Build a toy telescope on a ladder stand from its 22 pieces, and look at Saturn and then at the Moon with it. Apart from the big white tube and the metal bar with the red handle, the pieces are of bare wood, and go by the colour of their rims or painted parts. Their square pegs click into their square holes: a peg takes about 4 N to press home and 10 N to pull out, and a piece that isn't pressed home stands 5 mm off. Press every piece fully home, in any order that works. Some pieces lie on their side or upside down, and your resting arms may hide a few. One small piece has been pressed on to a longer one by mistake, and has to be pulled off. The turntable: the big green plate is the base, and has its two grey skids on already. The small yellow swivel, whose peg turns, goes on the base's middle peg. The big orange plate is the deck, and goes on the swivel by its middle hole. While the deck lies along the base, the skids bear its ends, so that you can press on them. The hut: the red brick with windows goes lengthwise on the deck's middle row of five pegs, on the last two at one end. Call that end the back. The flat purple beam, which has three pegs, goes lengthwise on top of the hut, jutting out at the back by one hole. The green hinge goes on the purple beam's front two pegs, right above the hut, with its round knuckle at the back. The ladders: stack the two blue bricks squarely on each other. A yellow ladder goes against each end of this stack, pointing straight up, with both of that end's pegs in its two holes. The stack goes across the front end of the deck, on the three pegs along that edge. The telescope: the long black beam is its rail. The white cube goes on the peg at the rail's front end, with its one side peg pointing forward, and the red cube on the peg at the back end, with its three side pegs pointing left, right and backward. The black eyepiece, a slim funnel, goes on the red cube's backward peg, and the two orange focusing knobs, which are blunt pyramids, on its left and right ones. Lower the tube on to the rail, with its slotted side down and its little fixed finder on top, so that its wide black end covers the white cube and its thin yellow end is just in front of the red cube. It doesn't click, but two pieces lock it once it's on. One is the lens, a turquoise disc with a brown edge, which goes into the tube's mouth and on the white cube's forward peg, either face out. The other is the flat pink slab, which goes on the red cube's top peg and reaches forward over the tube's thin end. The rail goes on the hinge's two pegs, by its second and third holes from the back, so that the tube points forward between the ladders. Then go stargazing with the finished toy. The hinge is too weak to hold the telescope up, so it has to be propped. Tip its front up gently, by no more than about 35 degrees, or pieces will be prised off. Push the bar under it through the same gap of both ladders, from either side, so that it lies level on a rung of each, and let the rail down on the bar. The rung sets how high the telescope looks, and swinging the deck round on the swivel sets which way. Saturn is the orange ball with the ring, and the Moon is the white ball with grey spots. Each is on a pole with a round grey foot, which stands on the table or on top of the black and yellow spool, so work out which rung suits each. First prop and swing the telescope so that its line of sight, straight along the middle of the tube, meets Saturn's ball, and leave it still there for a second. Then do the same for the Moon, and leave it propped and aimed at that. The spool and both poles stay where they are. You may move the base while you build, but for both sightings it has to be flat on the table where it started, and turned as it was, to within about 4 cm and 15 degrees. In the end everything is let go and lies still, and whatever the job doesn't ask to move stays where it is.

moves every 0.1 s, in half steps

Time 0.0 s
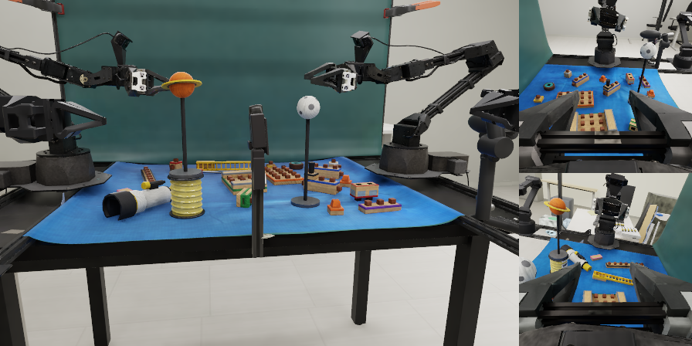C513 R527494499401501483483481597057 L444500488599505515516495401056

R483508509505504490500
R465514518511508479500
R448516529514514471500
R440516535516514469500
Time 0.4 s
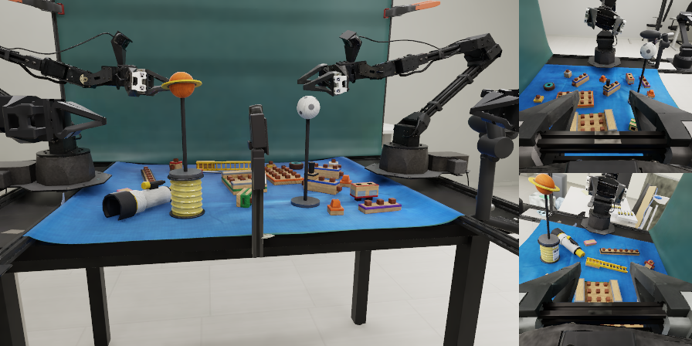C513 R521499503402517489485476596057 L444500488599505515516495401056

R440520541512516467500
R439522547512516467500
R443524551510514467500
R445524553512514467500
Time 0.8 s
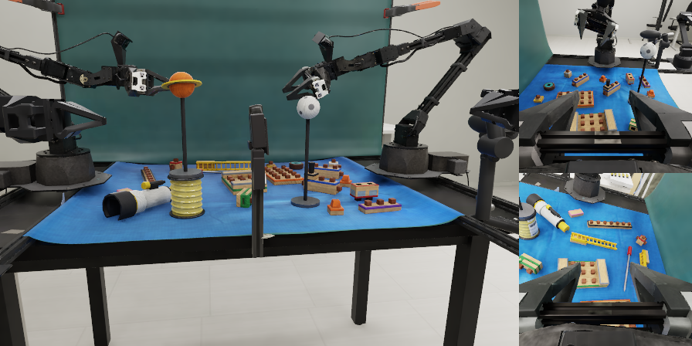C513 R511506512408540500487471595057 L444500488599505515516495401056

R464510534507508480500
R468510536505508480500
R463516544505508476500
R470512538503508482500
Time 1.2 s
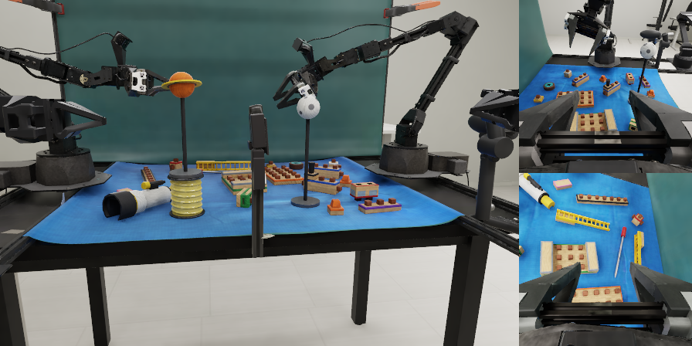C513 R506512519416554506487469594057 L444500488599505515516495401056

R472512542503508480500
R467518548503508476500
R474512539503506482500
R478514543501508480500
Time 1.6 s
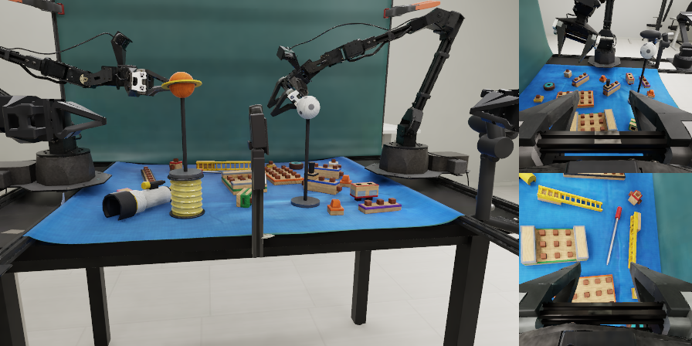C513 R502518527426567511486469594057 L444500488599505515516495401056

R475520549501506476500
R480514543501506482500
R483516549501508480500
R481522551499506476500
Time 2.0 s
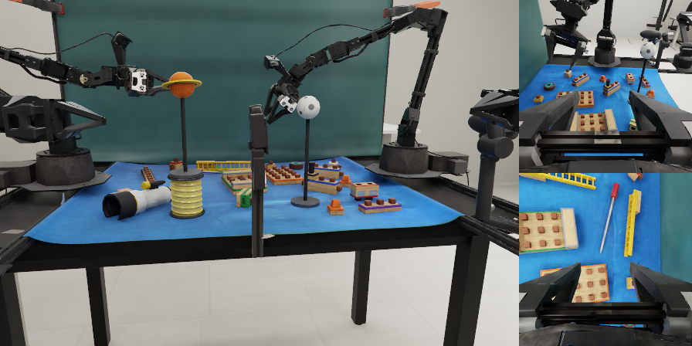C513 R499525535439578514484471594057 L444500488599505515516495401056

R486516543501504480500
R489518549499506480500
R491524552497506476500
R492516544497504480500
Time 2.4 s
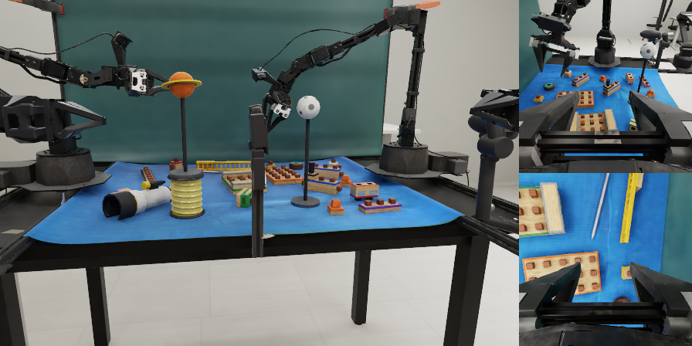C513 R499533544454588514482475595057 L444500488599505515516495401056

R495518550497506480500
R495524552495504478500
R495518546497504482500
R501518548495506482500
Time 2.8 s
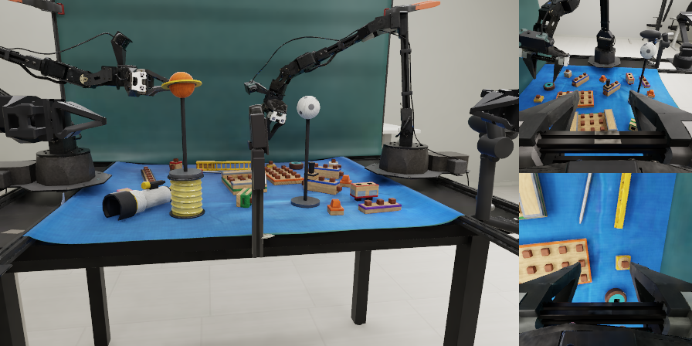C513 R499541552469594512481481596057 L444500488599505515516495401056

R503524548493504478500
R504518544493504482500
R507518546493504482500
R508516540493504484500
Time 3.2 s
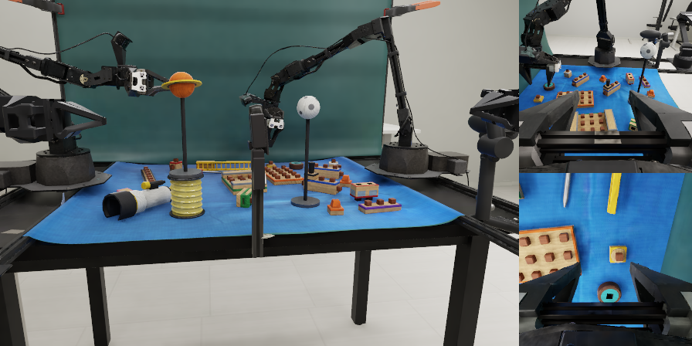C513 R502549560485599508481490598057 L444500488599505515516495401056

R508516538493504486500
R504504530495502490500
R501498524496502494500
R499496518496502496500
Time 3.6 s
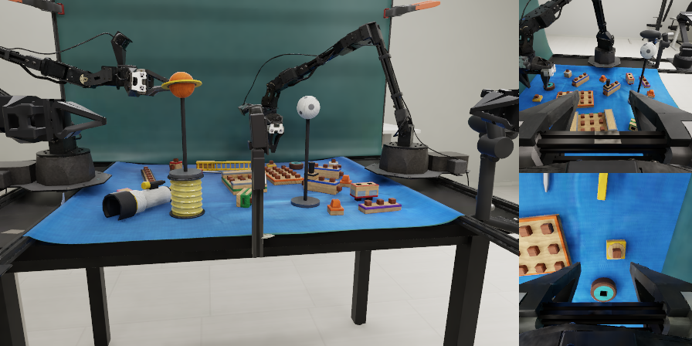C513 R505555565495600503482496598057 L444500488599505515516495401056

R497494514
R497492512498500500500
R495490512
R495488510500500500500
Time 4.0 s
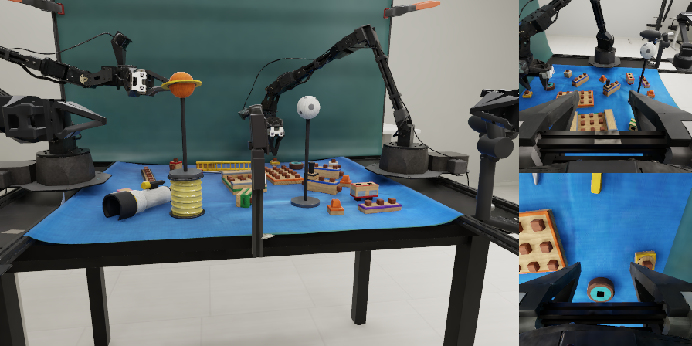C513 R506558567499600501482499598057 L444500488599505515516495401056

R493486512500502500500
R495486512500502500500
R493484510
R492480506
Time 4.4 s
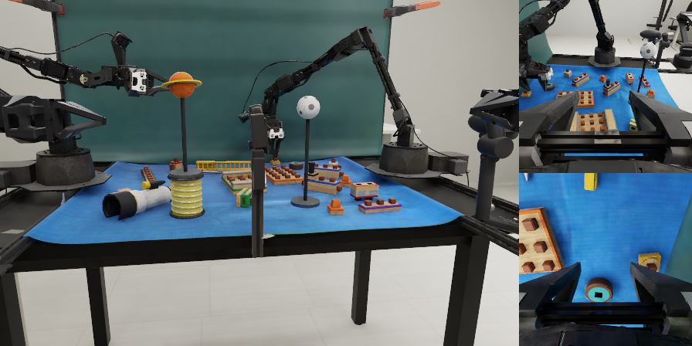C513 R507560568502600500483501598057 L444500488599505515516495401056

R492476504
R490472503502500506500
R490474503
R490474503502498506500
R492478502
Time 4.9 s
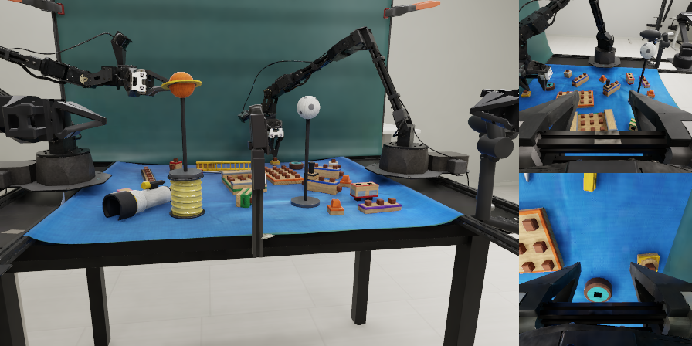C513 R506560569501600499482501598057 L444500488599505515516495401056

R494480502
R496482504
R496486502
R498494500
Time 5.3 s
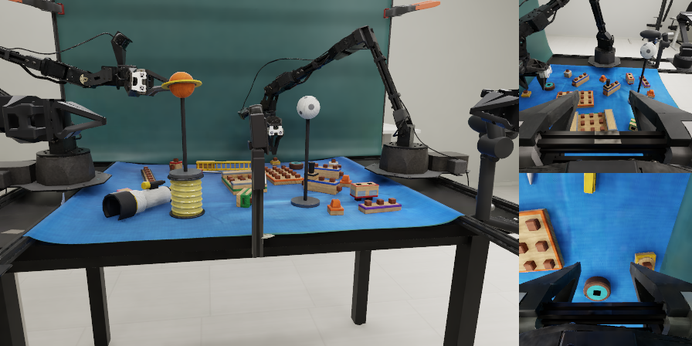C513 R506557569500600500482500598057 L444500488599505515516495401056

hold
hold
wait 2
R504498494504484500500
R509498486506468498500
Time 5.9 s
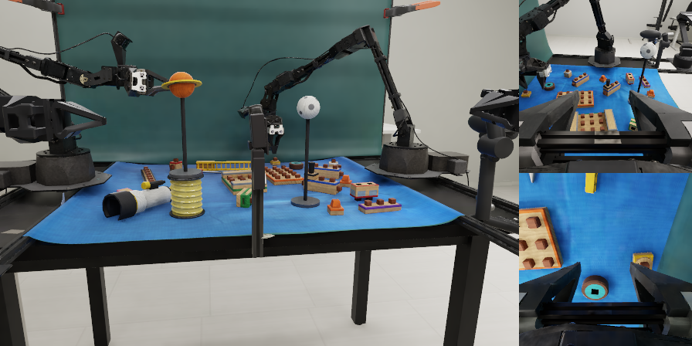C513 R506556569499600501477498597057 L444500488599505515516495401056

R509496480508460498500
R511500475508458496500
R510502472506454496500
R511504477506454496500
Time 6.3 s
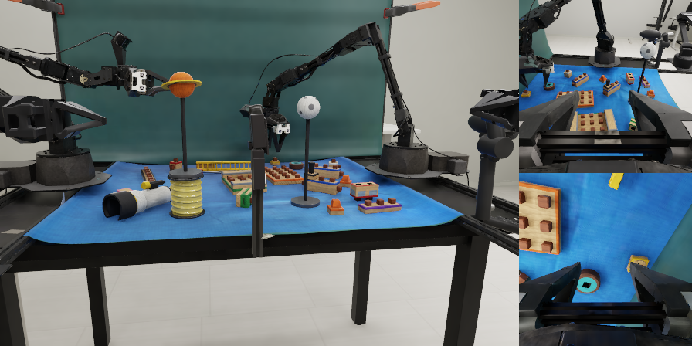C513 R507555567498600506452494587057 L444500488599505515516495401056

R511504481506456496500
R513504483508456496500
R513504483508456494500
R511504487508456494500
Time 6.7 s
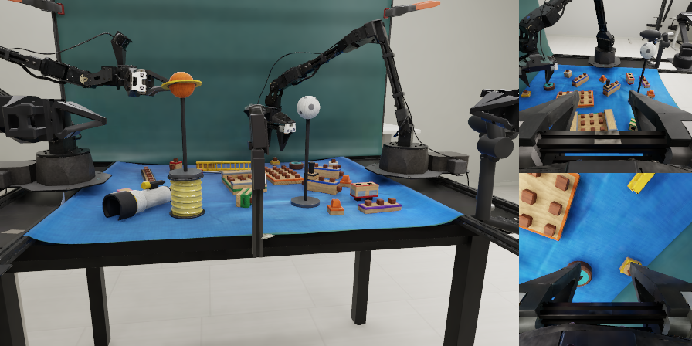C513 R508553566496599511430490571057 L444500488599505515516495401056

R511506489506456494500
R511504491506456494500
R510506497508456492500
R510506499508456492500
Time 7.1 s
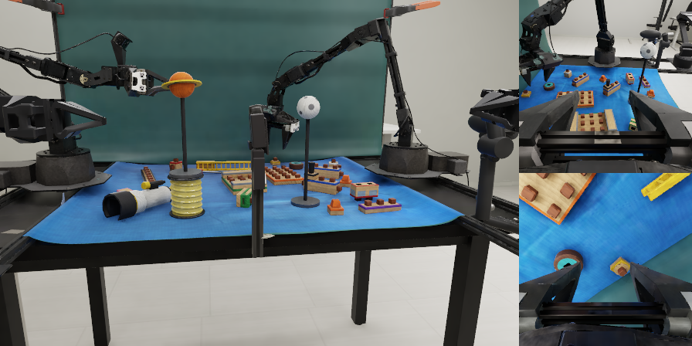C513 R509552567495599515413488548057 L444500488599505515516495401056

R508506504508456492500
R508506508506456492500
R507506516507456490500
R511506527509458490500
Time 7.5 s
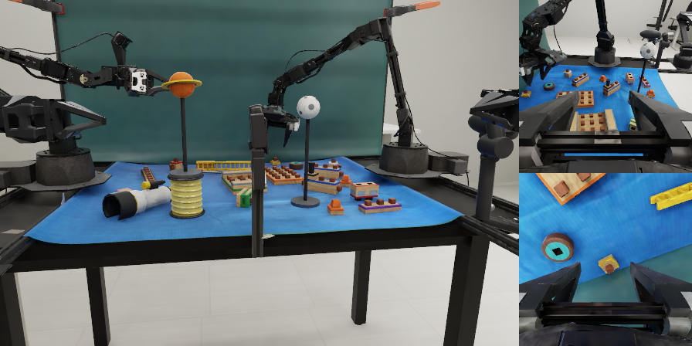C513 R509551569493598518403489521057 L444500488599505515516495401056

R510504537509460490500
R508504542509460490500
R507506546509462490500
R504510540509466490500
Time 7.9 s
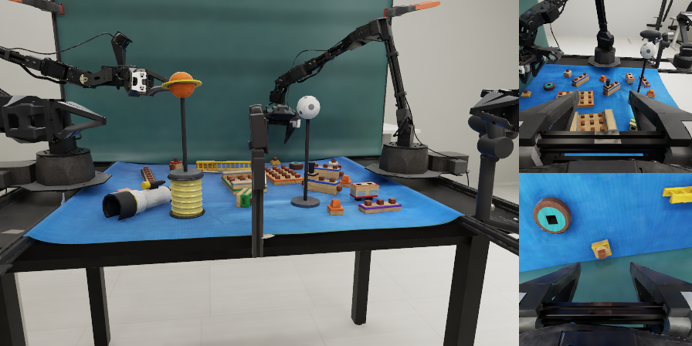C513 R510549576492597523400493494057 L444500488599505515516495401056

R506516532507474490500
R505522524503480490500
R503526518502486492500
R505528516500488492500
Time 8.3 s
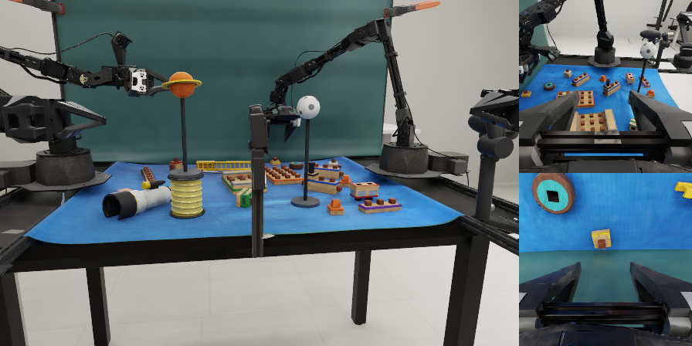C513 R510549580491596525402496482057 L444500488599505515516495401056

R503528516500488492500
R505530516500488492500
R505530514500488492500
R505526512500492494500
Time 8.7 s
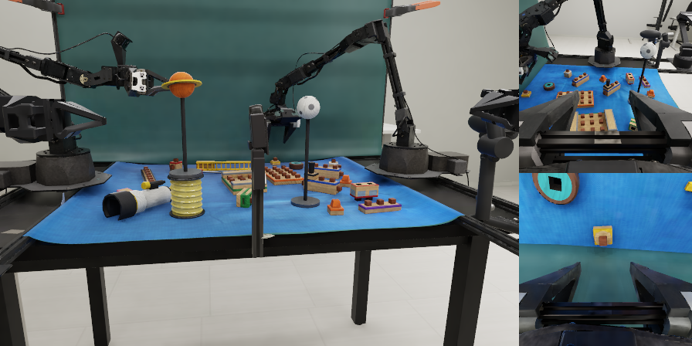C513 R510551583491596525403498475057 L444500488599505515516495401056

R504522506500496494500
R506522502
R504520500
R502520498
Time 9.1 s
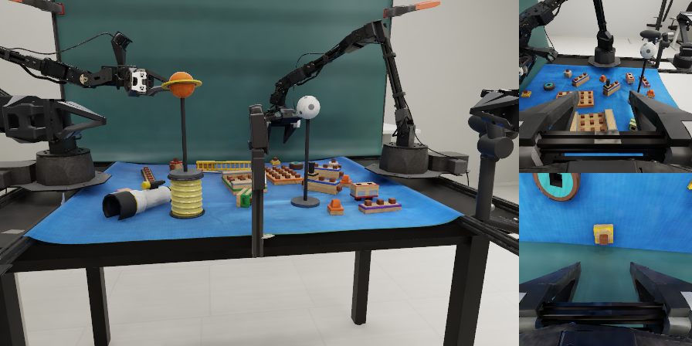C513 R510551583491596526404498474057 L444500488599505515516495401056

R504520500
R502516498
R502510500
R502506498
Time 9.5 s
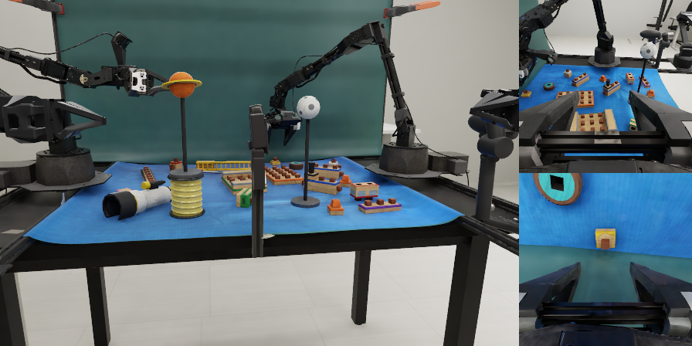C513 R511553583493597525404500474057 L444500488599505515516495401056

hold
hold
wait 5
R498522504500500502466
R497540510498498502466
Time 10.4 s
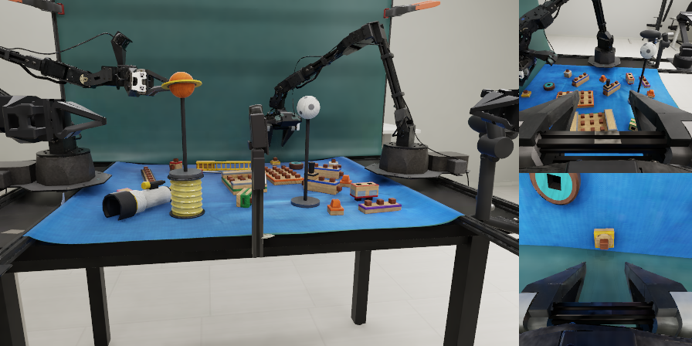C513 R510555584492596526404499473035 L444500488599505515516495401056

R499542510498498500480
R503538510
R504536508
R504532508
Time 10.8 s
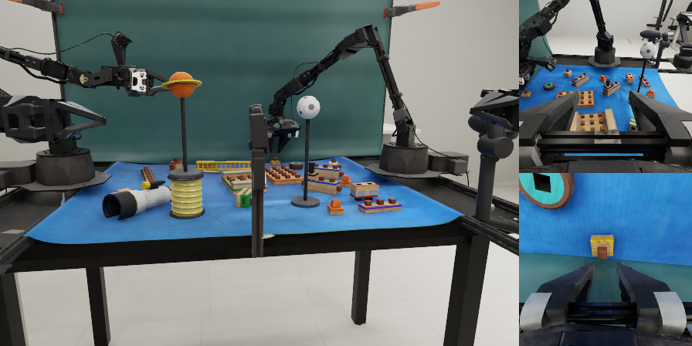C513 R509561585491596525404499472024 L444500488599505515516495401056

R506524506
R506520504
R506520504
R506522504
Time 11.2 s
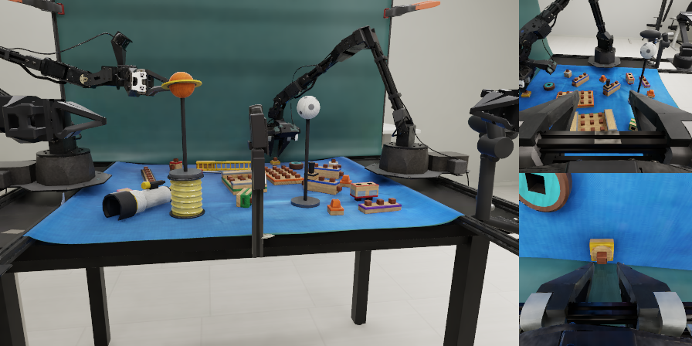C513 R509564586491596525404499472024 L444500488599505515516495401056

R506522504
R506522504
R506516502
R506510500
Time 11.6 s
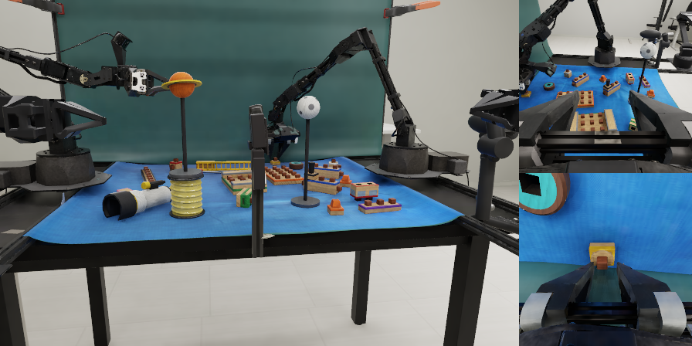C513 R509566587491596525404499472024 L444500488599505515516495401056

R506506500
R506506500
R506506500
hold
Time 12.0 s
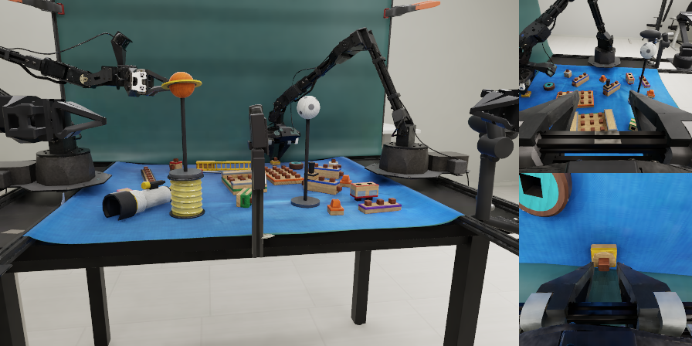C513 R510567587492597525404499472024 L444500488599505515516495401056

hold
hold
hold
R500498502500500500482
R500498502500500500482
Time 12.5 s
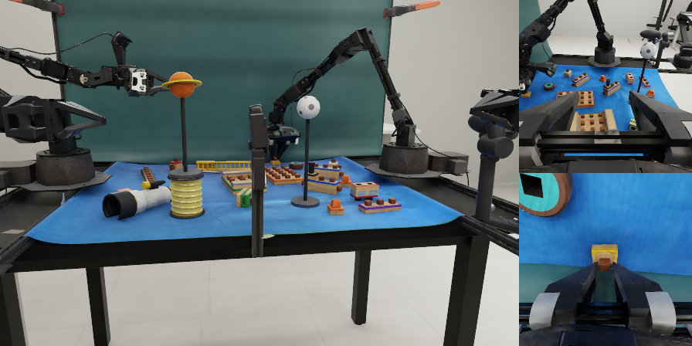C513 R510567587492597525404499472013 L444500488599505515516495401056

R500500500500500500493
R500500500500500500495
R500500500500500500494
R498498500500500500494
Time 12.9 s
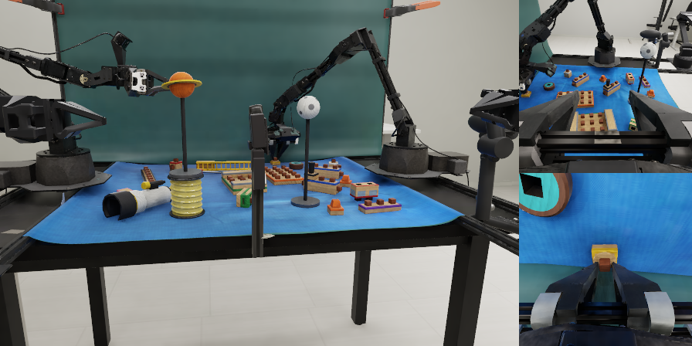C513 R510567587492597525404499472012 L444500488599505515516495401056

hold
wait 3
R500480500
R500460500
R485440477
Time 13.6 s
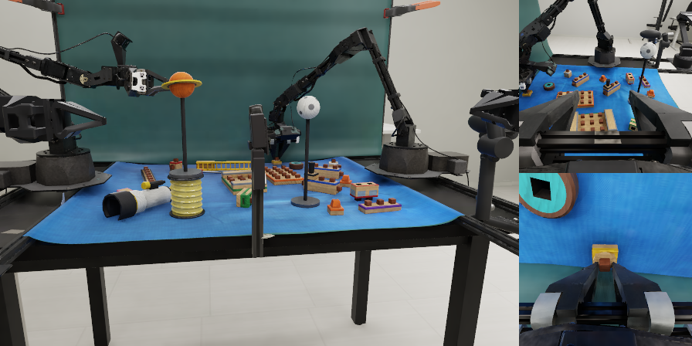C513 R511566586495597523404501473012 L444500488599505515516495401056

R470422456
R462432434502498506490
R454448419502494506490
R459460418500494506490
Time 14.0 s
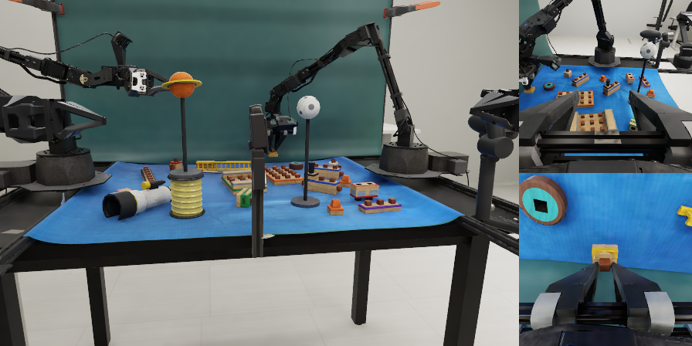C513 R506557576494597523404500473012 L444500488599505515516495401056

R467464418
R475468416
R477470415
R479474413
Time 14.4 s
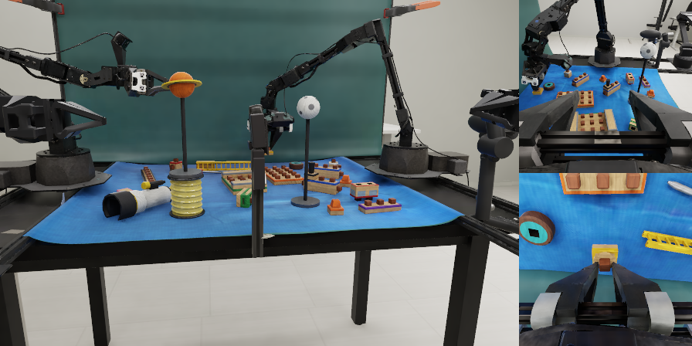C513 R502553563493597523404500473012 L444500488599505515516495401056

R481474411
R483474413
R485476413502496502490
R485478413
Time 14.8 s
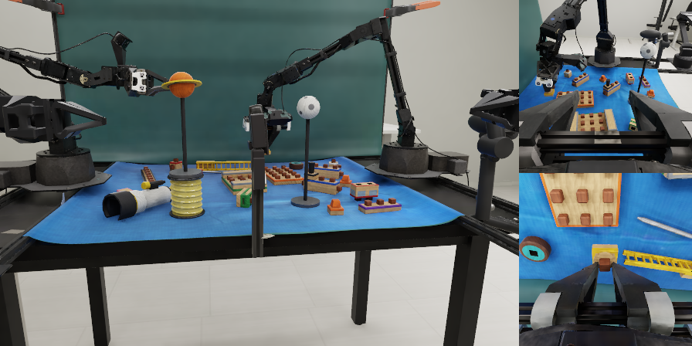C513 R499551548493597523404500473012 L444500488599505515516495401056

R485478413
R481480413
R477482413
R473482412502494504490
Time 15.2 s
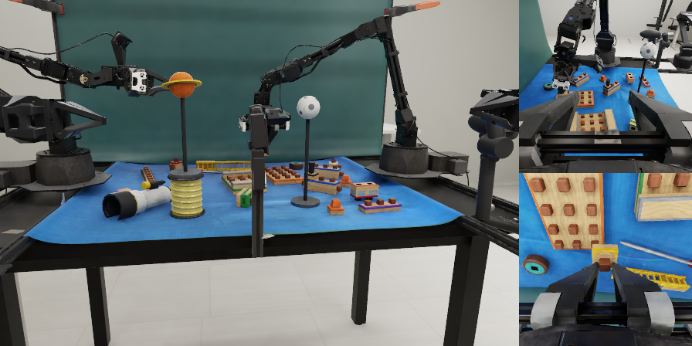C513 R497549534494597524404500472012 L444500488599505515516495401056

R467490416502496504490
R461500418
R458506420
R456510421
